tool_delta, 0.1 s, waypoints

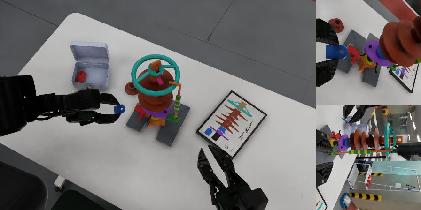R 126 749 251, -35 21 92, 94 0 35, 19. L -127 835 412, 62 72 31, 9 33 -94, 27. Camera 954, 0 89 46, 100 0 0

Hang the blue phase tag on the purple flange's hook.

R500500500500500500499 L527540495514508465489
